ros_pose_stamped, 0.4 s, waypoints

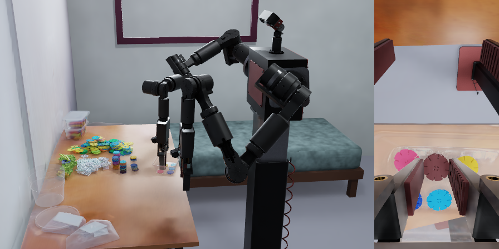R 442 33 22, 3 0 -100, -26 -96 -1, 27. L 383 458 146, 4 -1 -100, 0 -100 1, 86. Camera 514 1776 855, -10 -93 -34, -99 11 0
right_pose: {position: {x: 0.4421, y: 0.0334, z: 0.0224}, orientation: {x: -0.991, y: 0.133, z: -0.016, w: 0.002}}
right_gripper: {position: 0.0274}
left_pose: {position: {x: 0.3829, y: 0.4581, z: 0.1462}, orientation: {x: 1.000, y: -0.002, z: 0.018, w: 0.007}}
left_gripper: {position: 0.0856}

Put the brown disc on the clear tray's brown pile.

right_pose: {position: {x: 0.4423, y: 0.0330, z: 0.0232}, orientation: {x: -0.991, y: 0.131, z: -0.016, w: 0.003}}
right_gripper: {position: 0.0387}
left_pose: {position: {x: 0.3829, y: 0.4582, z: 0.1460}, orientation: {x: 1.000, y: -0.001, z: 0.018, w: 0.007}}
